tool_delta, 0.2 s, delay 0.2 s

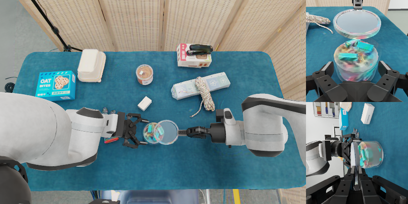R 121 644 118, -94 34 6, 34 94 -2, 5. L -26 712 133, 88 47 -6, -6 0 -100, 85. Camera 759, 0 93 36, 100 0 0

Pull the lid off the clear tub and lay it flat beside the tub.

R503522451494501500495 L497501485500500500501
